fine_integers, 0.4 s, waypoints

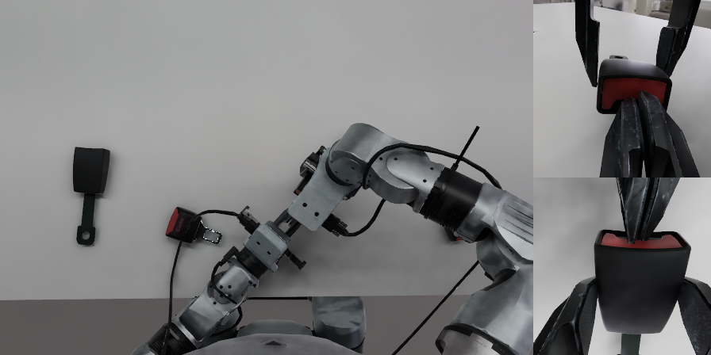R 242 -76 54, -10 18 -98, 62 78 8, 50. L 210 -52 54, 73 -68 -8, -68 -73 4, 0. Camera 167 1 721, 13 1 -99, -1 -100 -1
24209,-7564,5354,-9625,-28186,-2100,5006,21037,-5208,5388,18595,-6884,16922,0

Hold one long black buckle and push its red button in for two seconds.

24267,-7840,5291,-9916,-28167,-2010,869,19517,-3243,5973,18439,-6848,16907,0
